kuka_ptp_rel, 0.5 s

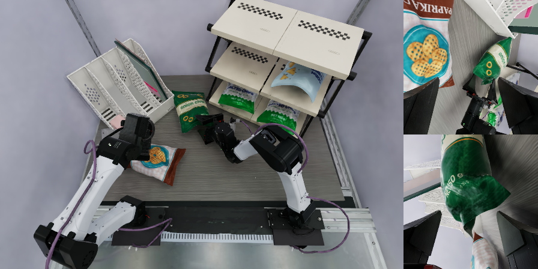R joints 43 126 55 54 14 98, 405 70 68, 84 47 -28, -28 -7 -96, 86. L joints -20 55 54 -55 -25 -100, 256 259 207, 61 22 -76, 79 -11 61, 86. Camera -126 32 914, 49 3 -87, 1 -100 -2

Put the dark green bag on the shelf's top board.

R: PTP_REL {A1 -0.21, A2 0.81, A3 0.89, A4 0.05, A5 -0.10, A6 -0.38}
R: GRIP(86.2)
